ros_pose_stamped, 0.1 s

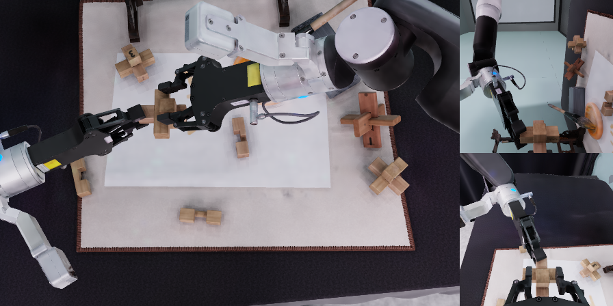R 420 72 220, 3 87 -49, 100 -3 1, 33. L 414 124 185, 39 -92 0, 1 0 -100, 17. Camera 143 -5 860, 31 1 -95, -3 -100 -2
right_pose: {position: {x: 0.4202, y: 0.0722, z: 0.2199}, orientation: {x: -0.616, y: -0.604, z: -0.367, w: 0.348}}
right_gripper: {position: 0.0329}
left_pose: {position: {x: 0.4144, y: 0.1238, z: 0.1847}, orientation: {x: -0.139, y: 0.693, z: -0.692, w: 0.145}}
left_gripper: {position: 0.0175}

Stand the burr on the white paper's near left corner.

right_pose: {position: {x: 0.4196, y: 0.0780, z: 0.2171}, orientation: {x: -0.616, y: -0.604, z: -0.366, w: 0.349}}
right_gripper: {position: 0.0282}
left_pose: {position: {x: 0.4145, y: 0.1240, z: 0.1850}, orientation: {x: -0.139, y: 0.694, z: -0.692, w: 0.145}}
left_gripper: {position: 0.0000}
